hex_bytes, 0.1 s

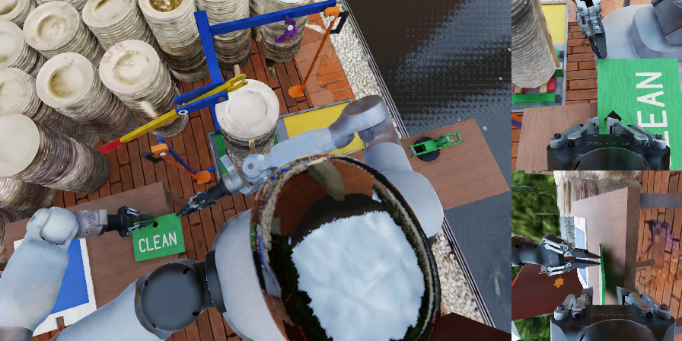R -245 943 77, -84 28 -46, 29 96 7, 34. L -347 962 58, 53 84 10, 18 0 -98, 13. Camera 1474, 0 97 23, 100 0 0

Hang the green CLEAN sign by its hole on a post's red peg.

80480082A801810818AB6800800800800800800FFF
